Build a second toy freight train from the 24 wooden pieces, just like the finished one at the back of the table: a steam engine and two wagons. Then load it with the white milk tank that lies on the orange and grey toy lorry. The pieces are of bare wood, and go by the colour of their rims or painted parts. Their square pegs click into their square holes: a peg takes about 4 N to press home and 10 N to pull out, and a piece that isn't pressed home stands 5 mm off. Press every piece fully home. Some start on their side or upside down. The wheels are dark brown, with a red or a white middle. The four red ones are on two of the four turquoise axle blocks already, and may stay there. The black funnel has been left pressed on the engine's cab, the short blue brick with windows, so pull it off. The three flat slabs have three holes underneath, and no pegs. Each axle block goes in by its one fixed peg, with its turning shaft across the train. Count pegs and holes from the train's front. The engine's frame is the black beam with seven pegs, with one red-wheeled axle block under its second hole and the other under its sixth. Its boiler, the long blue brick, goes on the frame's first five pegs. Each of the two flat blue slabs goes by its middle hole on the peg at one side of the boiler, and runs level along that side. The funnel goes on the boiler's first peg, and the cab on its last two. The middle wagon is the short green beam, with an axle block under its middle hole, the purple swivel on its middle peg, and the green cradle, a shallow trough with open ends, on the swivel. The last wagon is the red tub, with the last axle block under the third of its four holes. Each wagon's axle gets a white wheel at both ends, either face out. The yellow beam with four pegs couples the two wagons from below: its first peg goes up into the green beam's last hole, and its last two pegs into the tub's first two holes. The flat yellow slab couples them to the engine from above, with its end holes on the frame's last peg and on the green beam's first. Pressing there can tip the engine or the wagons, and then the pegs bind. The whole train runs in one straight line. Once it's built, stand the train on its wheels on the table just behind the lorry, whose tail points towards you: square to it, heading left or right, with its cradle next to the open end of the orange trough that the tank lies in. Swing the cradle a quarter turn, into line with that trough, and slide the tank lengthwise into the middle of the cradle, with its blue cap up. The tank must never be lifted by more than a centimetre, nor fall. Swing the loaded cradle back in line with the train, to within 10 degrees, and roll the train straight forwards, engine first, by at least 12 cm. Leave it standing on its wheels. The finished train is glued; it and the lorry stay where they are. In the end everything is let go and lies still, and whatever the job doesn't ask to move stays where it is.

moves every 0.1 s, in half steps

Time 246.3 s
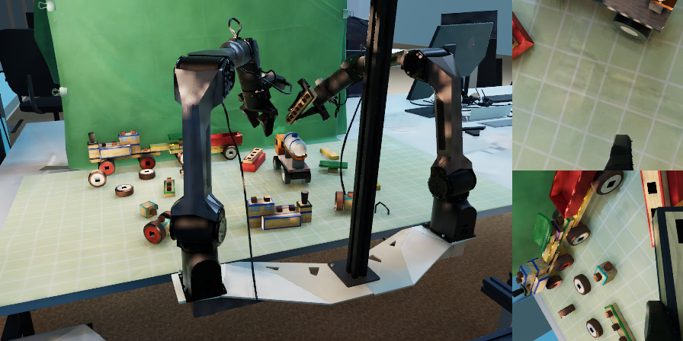C523 R530581561427564526552576461031 L505580518523591534560515421052

R466482408469500521490 L448458481509482492500
R468486405466502522490 L468450467513494489500
R474492413468502519490 L485450461514502487500
R479502413465502517490 L517454459517514487500
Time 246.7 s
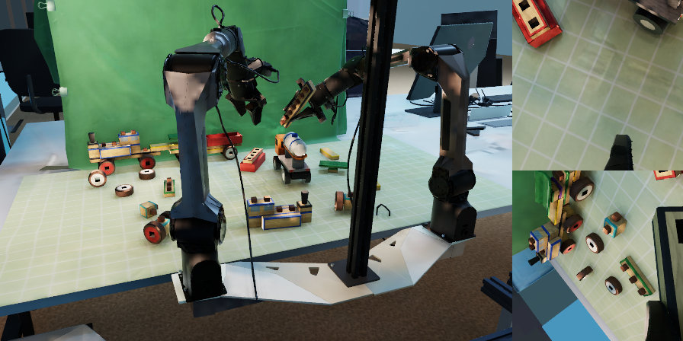C523 R525579548421559517544574449031 L498571514525587542565518426052

R482510411461504515490 L539460458517524487500
R485512422465504512490 L541470466515524490500
R489518420463504511490 L549472468516528488500
R493522417462506510490 L554472467519530488500
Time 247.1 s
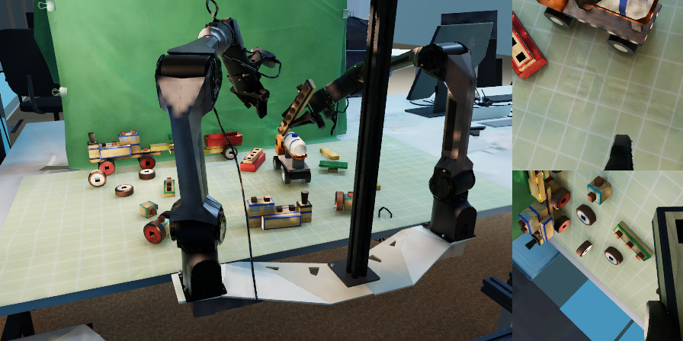C523 R524581536417556509537566435031 L503565507535582545556521420052

R496520428465504508490 L549476471516526488500
R497524426464506507490 L553482477519528488500
R500526421461508507490 L558488483519530488500
R501522431466506506490 L553496489516526488500
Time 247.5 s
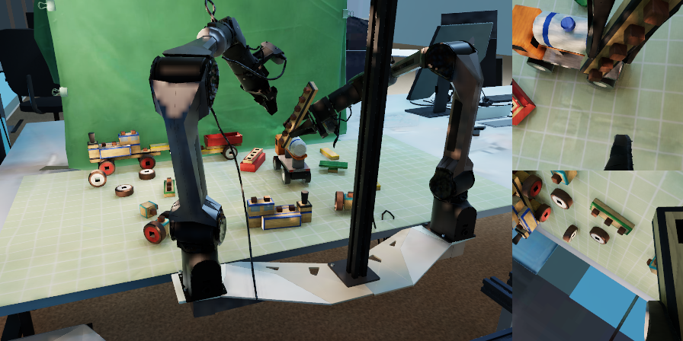C523 R523585524416554501533553422031 L510561503546575546543526414052

R502520437467506504490 L557506498519524488500
R503516444472508504490 L559514506519522488500
R503516446473506503490 L558516511519522488500
R502512462480504502490 L542510511513514489500
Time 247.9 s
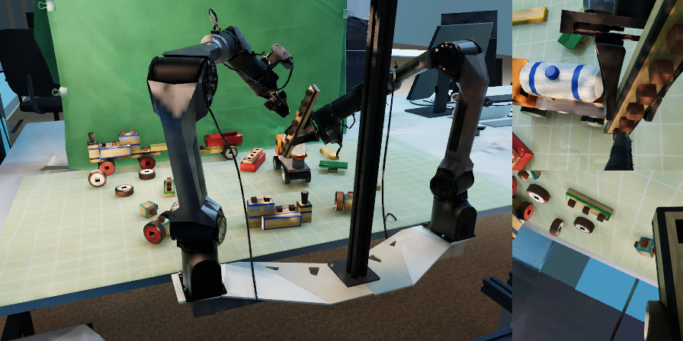C523 R524587516414552497529543414031 L518562502556568547533533412052

R502508480488504500490 L532514512509510492500
R502504489493502500490 L529522514507506492500
R501502491 L527526513506506494500
R501502491 L524526514503504495500
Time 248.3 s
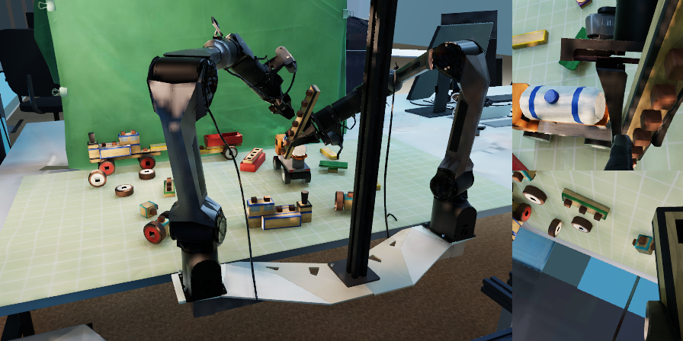C523 R524587515414551496528541413031 L522564503560564547530537412052

R501504491 L522524513503504495500
R501504491 L522522513503502495500
R501504491 L522522513503502495500
R501504491 L521522512
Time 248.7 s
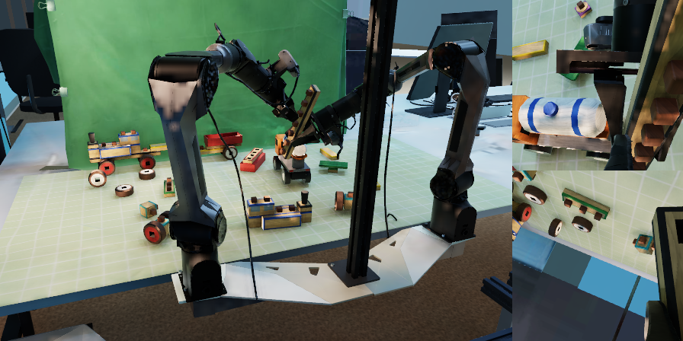C523 R524587515414551496528541413031 L524565504562562548529539412052

R501504491 L515518511
R500502493 L509516508
R500500496 L508514507
L508514507
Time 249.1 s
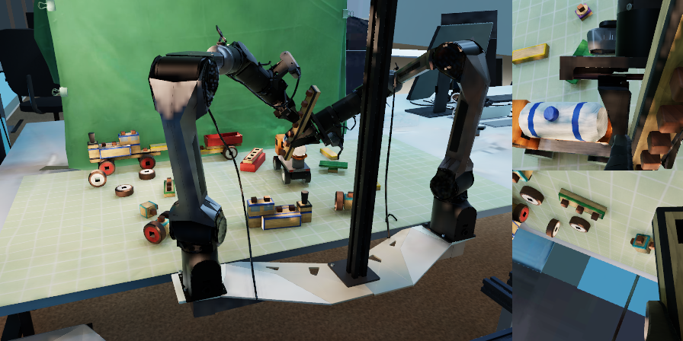C523 R524588514414551496528539412031 L525566505563561548528540413052

L506514506
L506514506
L507514504
L506514506
L506512506
L506512506
L506512506
L506512506
L506512506
L515522514498500496500
L523530520
L520526517
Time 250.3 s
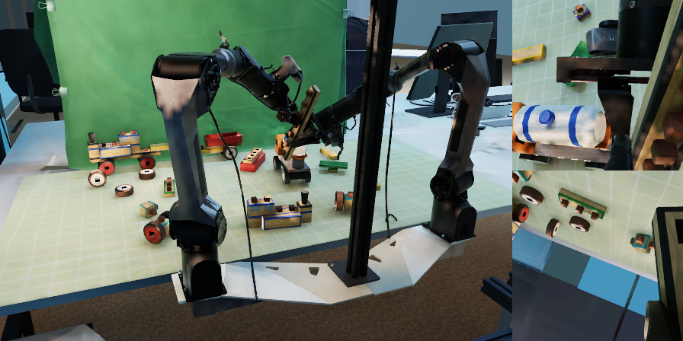C523 R524588514414551496528539412031 L527569507563561547528539412052

L519522516
L517518515
L516516512
L515514511
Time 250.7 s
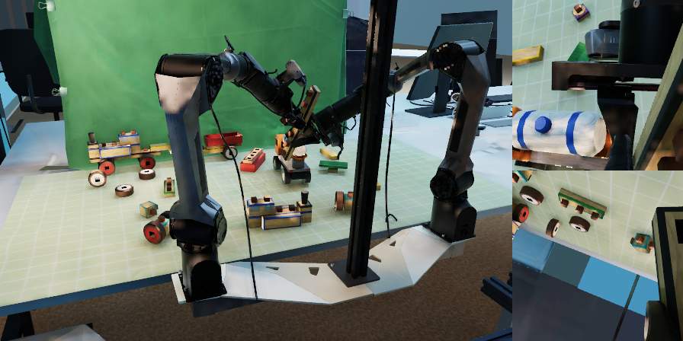C523 R524588514414551496528539412031 L529572509563561547529538412052

L513514510
L513514510
L511512509
L511510509
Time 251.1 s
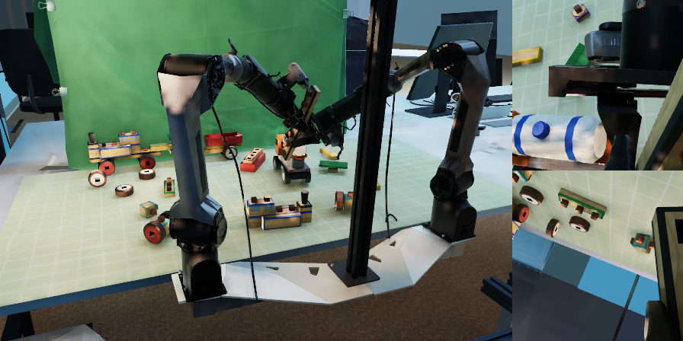C523 R524588514414551496528539412031 L531573510563561547529538412052

L511510509
L508508507
L507504504
L503500502
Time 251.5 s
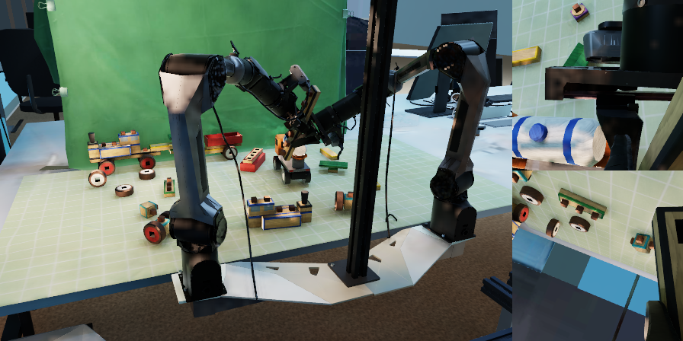C523 R524588514414551496528539412031 L532574511563561547529538412052

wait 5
L499496502
L496492502
L496492502
L496492502
L496494500500500500467
L496494500500502500467
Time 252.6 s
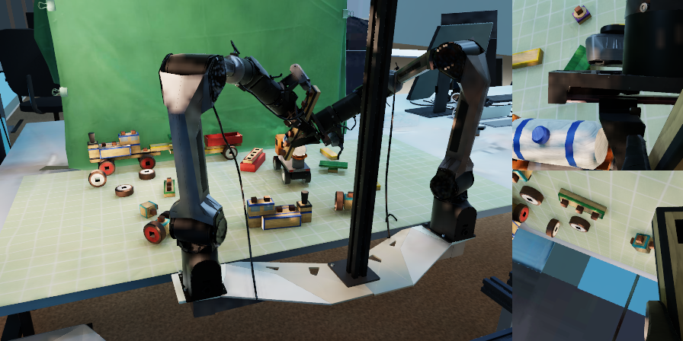C523 R524588514414551496528539412031 L532574511564561548529538412036

L497496501500502500480
L498496499500502500488
L498496499500500500489
L498496499500500500489
L498496499
L496496500
L496496500
L496496500
L496496500
L496496500
L496496500
L496496500
L498496499
L498496499
L498496499
L498496499
L498496499
R500500500500500500522 L498496499
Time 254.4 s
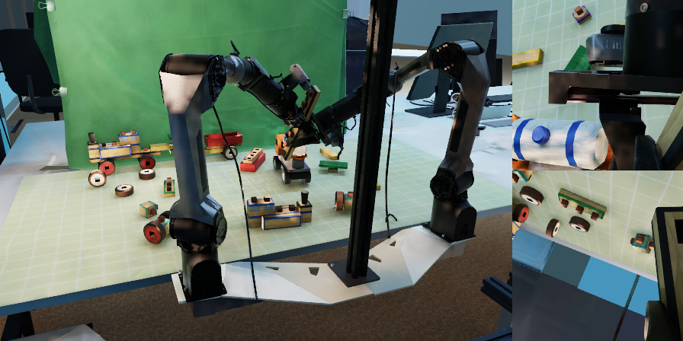C523 R524588514414551496528539412034 L532574511564561547529538412031

R500500500500500500522 L498496499
R500500500500500500515 L499496497
L501496498
L500496500
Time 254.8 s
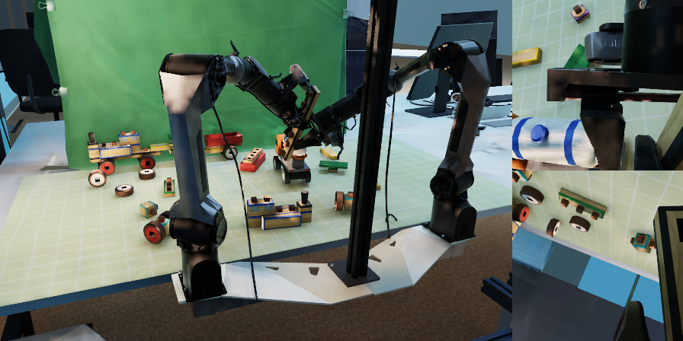C523 R524588514414551496528539412051 L532574511564561547529538412031

L500496500
L500496500
R517492503 L500496500
R529486503 L500496500
R536484502 L500496500
R530492501 L500496500
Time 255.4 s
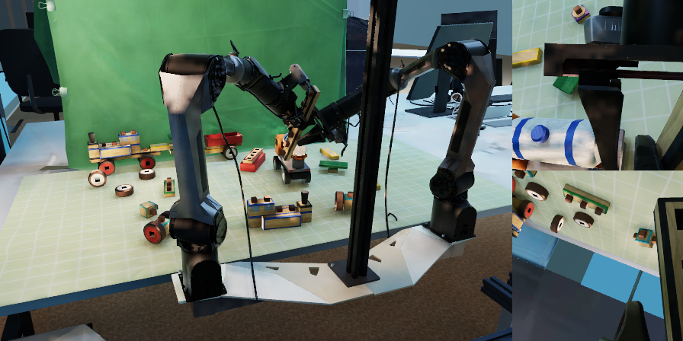C523 R527585515414550496527539412051 L532574511564561547529538412031

R525494501
R523496500
R523496500
R522496499
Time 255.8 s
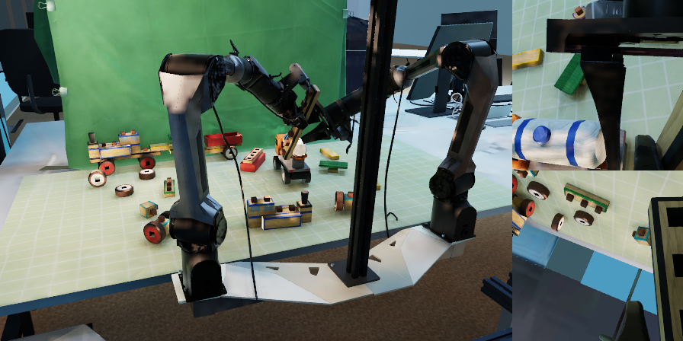C523 R530583515414550496527539412051 L532573511564561547529538412031

R521496500
R521496500502500497500
R521498500
R514500499
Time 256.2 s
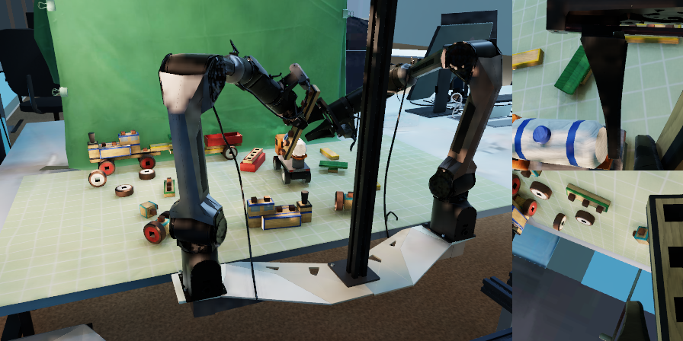C523 R533581515414550497527540412051 L532573511564561547529538412031

R510504499
R505506499
R505506499
R505506499
R504504500
R504504500
R504504500
R504504500
R504504500
R504504500
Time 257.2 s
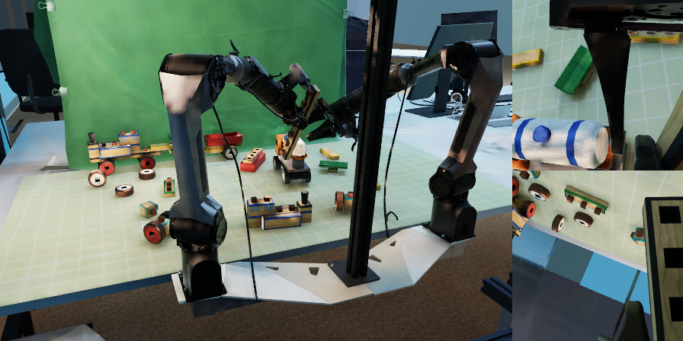C523 R533582515414551496527540412051 L532573511564561547529538412031

hold
hold
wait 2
R514490524502508501500 L474514501501500510490
R526480550505516503500 L448528502504500521490
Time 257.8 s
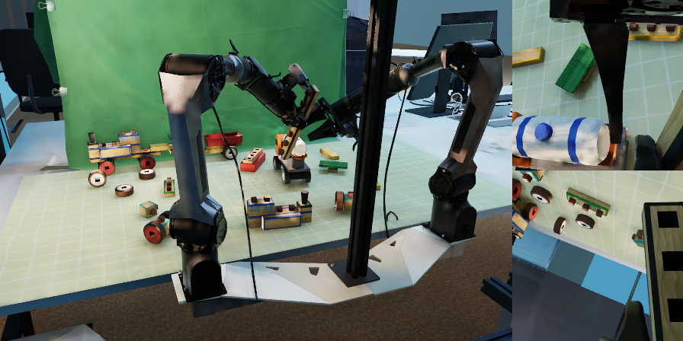C523 R535582517414551498526540412051 L530574511562562548528540413031

R530476559507518504500 L441534502505500524490
R534468564509520505500 L432544497504500528490
R538462566511520504500 L428550493502500532490
R542458571513522505500 L419552492501500533490
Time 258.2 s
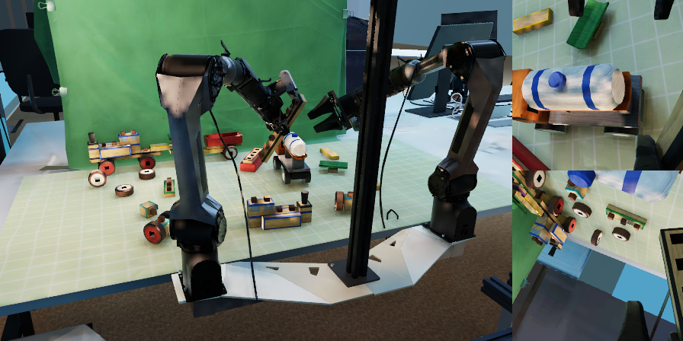C523 R541578527414549510514544411051 L519579512552568551522547414031

R531468550510516503500 L442540492499500525490
R529472545510514503500 L442538489499500525490
R532470544510514503500 L434540487500500528490
R538466550510516503500 L422548482500502532490
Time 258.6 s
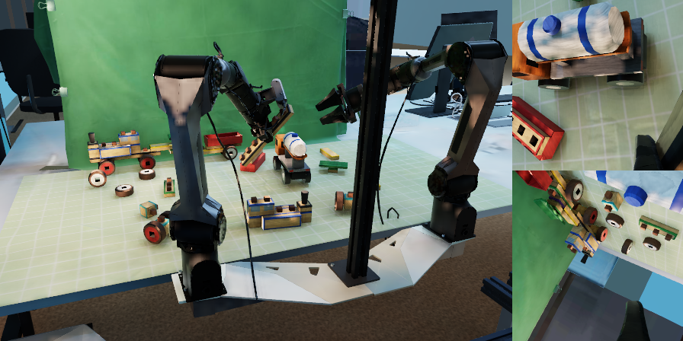C523 R547574535415548520505547412051 L508583511542574552515551415031

R527472537508512502500 L439540485498502524490
R514482520506506501500 L440538484498502524490
R502488508 L433538480496502527490
R500490504 L421544477495502532490
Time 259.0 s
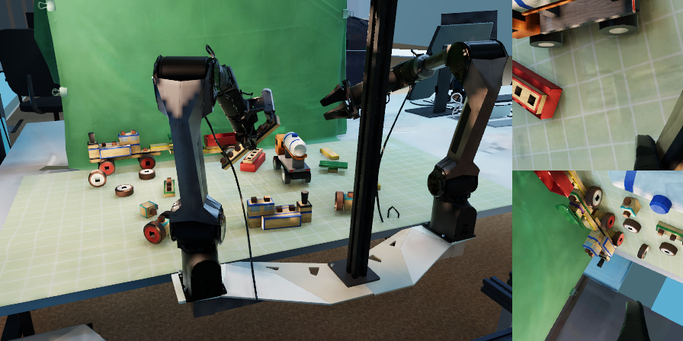C523 R550572538415547525502549413051 L498588509531580552507553415031

R500492504 L439536481495502525490
R500492504 L440536476495502525490
R500490504 L433536472494502526490
R498490503 L422542466494504531490
